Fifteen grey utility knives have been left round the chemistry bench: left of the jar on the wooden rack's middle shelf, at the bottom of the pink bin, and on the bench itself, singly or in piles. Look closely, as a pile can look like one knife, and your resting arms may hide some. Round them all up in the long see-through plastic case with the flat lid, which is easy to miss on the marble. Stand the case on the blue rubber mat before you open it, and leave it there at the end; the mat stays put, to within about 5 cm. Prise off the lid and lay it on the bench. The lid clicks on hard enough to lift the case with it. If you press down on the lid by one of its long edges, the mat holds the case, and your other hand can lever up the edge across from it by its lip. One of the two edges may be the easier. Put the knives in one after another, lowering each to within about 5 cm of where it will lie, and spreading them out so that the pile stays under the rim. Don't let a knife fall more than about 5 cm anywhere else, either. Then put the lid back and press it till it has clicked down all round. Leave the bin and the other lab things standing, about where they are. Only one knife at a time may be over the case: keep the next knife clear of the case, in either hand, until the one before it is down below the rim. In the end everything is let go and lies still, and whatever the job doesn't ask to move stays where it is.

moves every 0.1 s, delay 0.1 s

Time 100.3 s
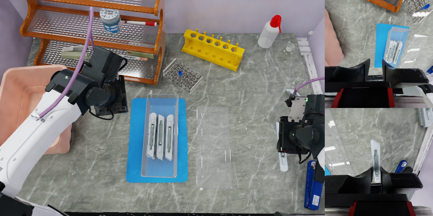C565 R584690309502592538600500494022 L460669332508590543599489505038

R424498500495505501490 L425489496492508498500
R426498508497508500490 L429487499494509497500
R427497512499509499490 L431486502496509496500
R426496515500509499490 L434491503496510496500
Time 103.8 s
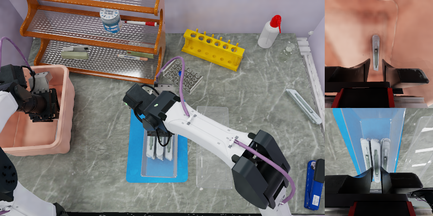C565 R495696323502594534600500494022 L404702340514592536599484503038

R507484502500499500532 L501516497
R514469503500498500523 L500519498500502501500
R538468509500495500519 L499514501
R558466515500492501500 L498509503
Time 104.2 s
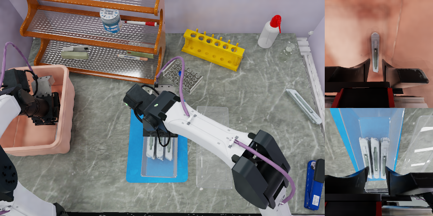C565 R497696323503594533600498495053 L404706339515592535599483503038

R576471521501490502500 L498506503
R583480523501488502500 L498504501
R578491522501485502500 L499505500
R570496521501483503500 L499505499
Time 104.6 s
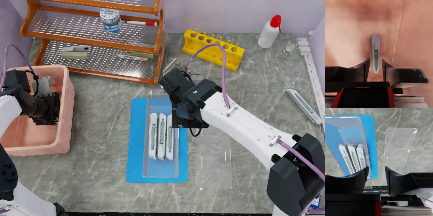C565 R521689327504595532600497498053 L404707340514592536599484503038

R566496522502481503500 L499504499
R566493524503481504500 L499502499
R567492525504480504500
R567493524504480504500
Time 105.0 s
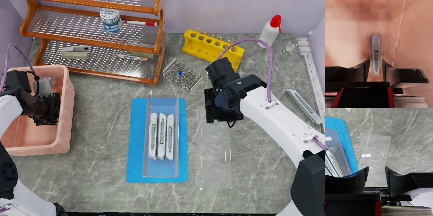C565 R546691332501595530600497507053 L404708340514592536599484502038

R568494523504480504500
R567494523504480504500
R567495523504479504500
R567496524504479503500
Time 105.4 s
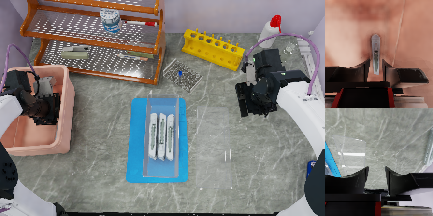C565 R571691337497595530599498516053 L404708340515592536599484501038

R567496528504479503500
R567497529503479503500
R568497526503479503500
R568498524502480503500
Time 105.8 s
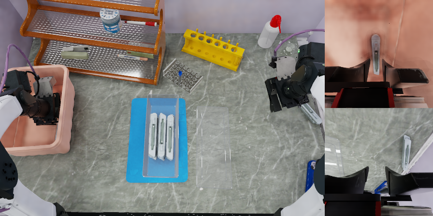C565 R595692344494595530596497527053 L404708340515592536599484501038

R565504521502480504500
R561509520501481504500
R540518513501484505500
R520522508501487505500
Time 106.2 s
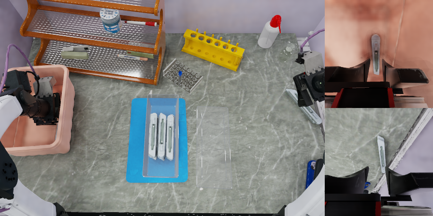C565 R619695350492595530592496538053 L404708340515592536599484501038

R501515504502490505500
R494505506503492505500
R493501506504494505500
R493501505503496505500
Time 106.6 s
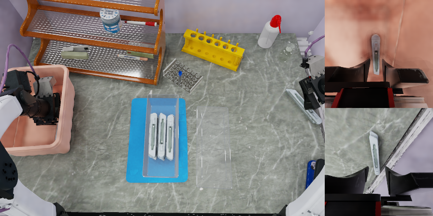C565 R624699349489596528590498544053 L404708340515592536599484501038

R493501505503496505500
R493501505503497505500
R494501505502497504500
R496501503502498503500
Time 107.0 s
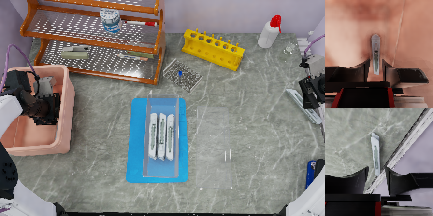C565 R623699350487595529589498546053 L404708340515592536599484501038

R498501502
hold
hold
hold
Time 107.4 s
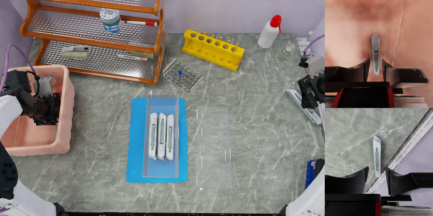C565 R622700351484594530588500547053 L404708340515592536599484501038

hold
hold
R501507499 L500500500500500500461
R501513499 L500500500500500500461
R501518498 L501499500500500499474
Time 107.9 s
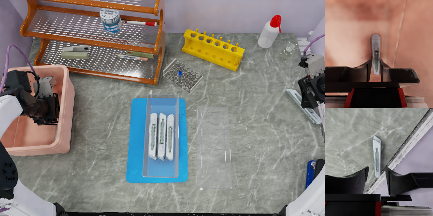C565 R622700351484594531588500547053 L404708339514592536599485501025

R501520498 L501499500500500499477
R501515500 L501499500500500499477
R501508501 L501499500500500499477
R501503501 L499480500
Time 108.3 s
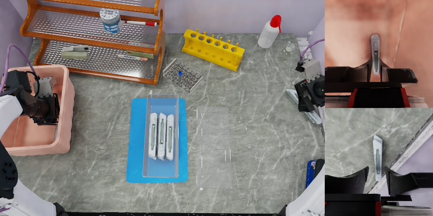C565 R622705350483594530588501548053 L404708339514592535599485501023

L496461500
L493435500
L489413503
L487399501504500501490
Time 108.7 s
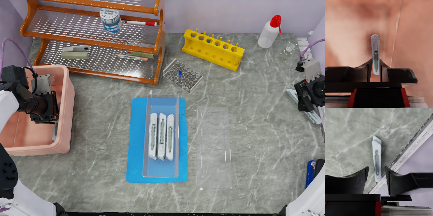C565 R622706351484594530588500548053 L403701340515593532599484502023

L487395494503500500490
L494398488
L500402483
L530431478497502498490
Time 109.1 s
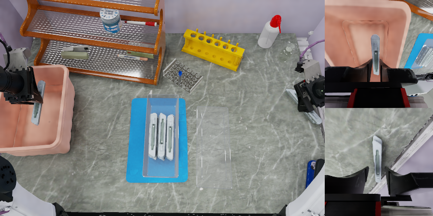C565 R622706351484594530588500548053 L398676344512592538599486502023

L558462474495503498490
L581494471493503498490
L592499474496502500490
L586496479501498503490
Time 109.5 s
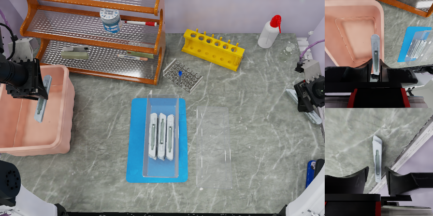C565 R622706351484594530588500548053 L414662339515594532599486496023

L577495487505494504490
L574500494507493504490
L574506496507492503490
L573512497507492502490
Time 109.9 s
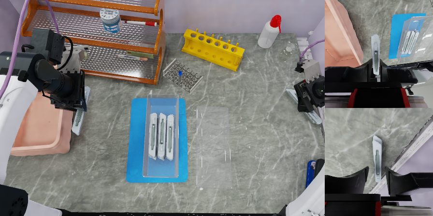C565 R622706351484594530588500548053 L438664331514595528599489490023

L572514499507491501490
L571519501508491500490
L572524503507491500490
L573532503506491500490
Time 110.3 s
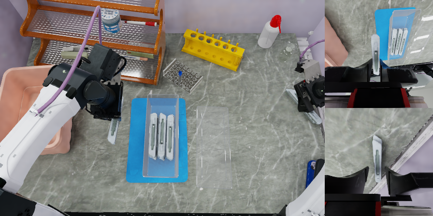C565 R622706351484594530588500547053 L465670325511595530599492489023

L574533503505491500490
L570533504506491499490
L567531505507492499490
L554524511508492497490
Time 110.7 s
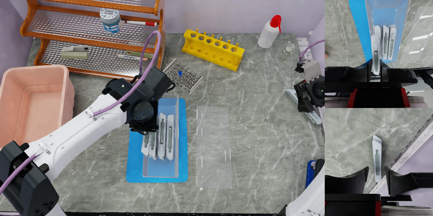C565 R622706350484594530588500547053 L487685320506596527599497489023

L544517515510492496490
L532511518510493495490
L525509518510494495490
L518502517509495495490
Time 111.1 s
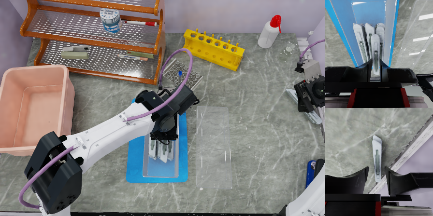C565 R622706350484594530588500547053 L497695318504596528600498491023

L513497514507496496490
L508495510506497497490
L506495509505497498490
L505494508505498498490
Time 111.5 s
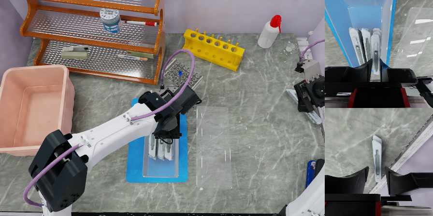C565 R622706350484594530588500547053 L500697321506595531600495494023

L504494508505498499490
L504495507504498499490
L503495505503499499490
L503495504
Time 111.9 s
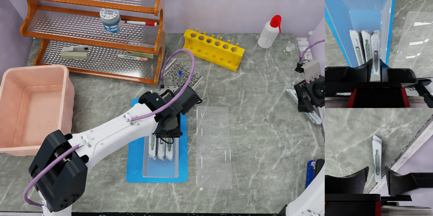C565 R622706350484594530588500547053 L501697322506594534600495495023

L502496503
L502496502
L502496502
L502496501
L502497501
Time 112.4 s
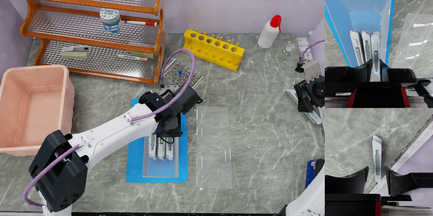C565 R622706350484594530588500547053 L501696323507594535600495495023

hold
hold
hold
R500499500500500500460 L500499499500500500514
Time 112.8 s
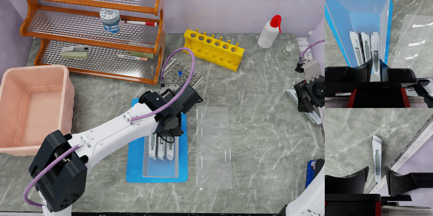C565 R622706350484594530588500547053 L502696323507593535600494495023

R500499500500500500460
R500499500500500500460
R500499500500500500479 L500499499500500500492
R500499500500500500479 L499500499500500500491
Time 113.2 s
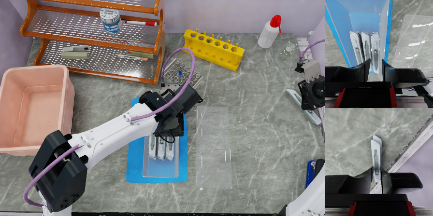C565 R622706350484594530588500547022 L502696323507593535600494495035

R500499500500500500479 L499500499500500500493
R500499500
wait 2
R500500500 L494484499
L490468499
L471456496499500499500
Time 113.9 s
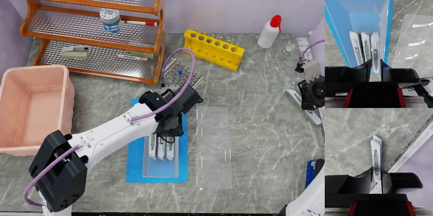C565 R622706350484594530588500547022 L502695323507593535600494495027

R500499500 L454447493498500498500
R497481500 L433457487497500497500
R494463499 L419474483494500498500
R474449494500503500490 L413495476490502499500
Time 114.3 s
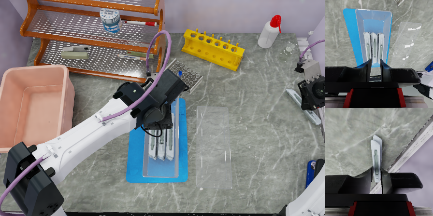C565 R622706350483594529588501547022 L491679324511591539599489498027

R457441492501506500490 L418503474489505499500
R433453486501508501490 L424503475489506498500
R419474480499510503490 L427501474490507497500
R416496474496513504490 L442500477491508497500
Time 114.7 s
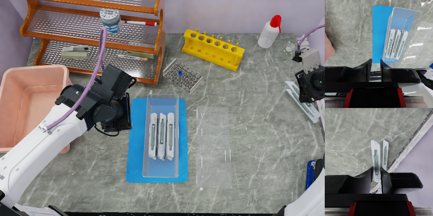C565 R609688349485593533589498545022 L465676321511593535599487503027

R421505478496515503490 L456503477492508497500
R424504485499517502490 L478506480492509498500
R425499488501517501490 L491510482492508498500
R425496490503518501490 L498510485493507498500
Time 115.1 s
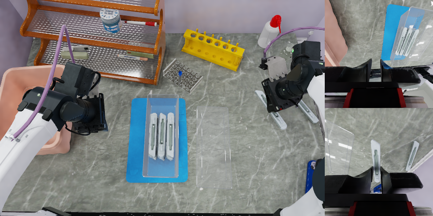C565 R581688340485595528592503539022 L451674319513593533599486502027

R425496490503518502490 L499509487494505498500
R425498489502519502490 L499509488494504498500
R424500488501520502490 L498509489494503498500
R424500488501520502490 L498507490495503499500
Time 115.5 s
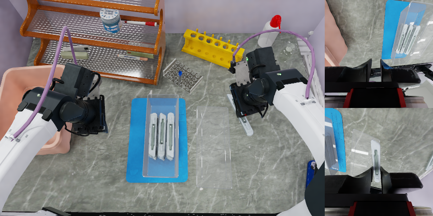C565 R555686335486594530595504531022 L451675318515594531599485499027

R424500488502520502490 L499505493497502499500
R423498491502520502490 L500502497
R422498494502520501490
R421500494501520501490
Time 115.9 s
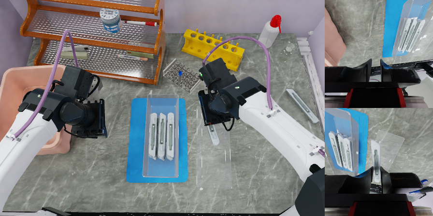C565 R530685328487594532598507520022 L451676315516595526599484497027

R423504490499520500490
R426508489499519499490
R429511490499519499490
R446520494500516498490
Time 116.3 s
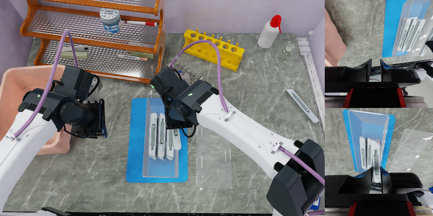C565 R503683324488594533599510509022 L451676315516595526599484497027

R462529498500513497490
R480534503500510496490
R486533508501508496490
R490524511502506498490
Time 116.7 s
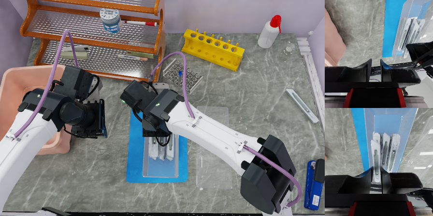C565 R490690320492595531600509501022 L451676315516595526599484497027

R491515511504504499490
R492508512504503500490
R493507511504502500490
R494507510504501499490
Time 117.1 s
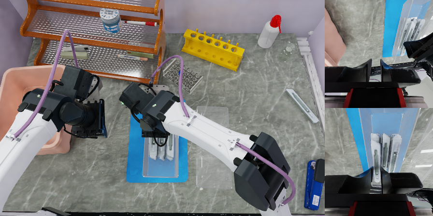C565 R490693321493595531600508497022 L451676315516595526599484497027

R494507510504501499490
R495507509503501499490
R496505506
R497502502
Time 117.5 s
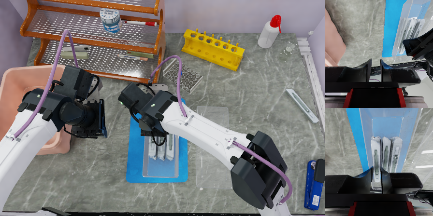C565 R489694323495594533600507496022 L451676315516595526599484497027

hold
R499498500
hold
hold
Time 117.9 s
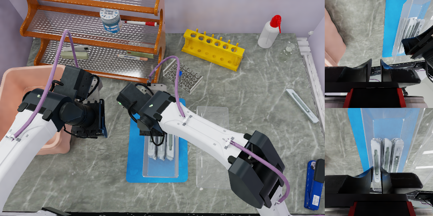C565 R488695323495594534600507496022 L451676315516595526599484497027

hold
R501500500500500500514
R501500499500500500506
R501500499500500500505
hold
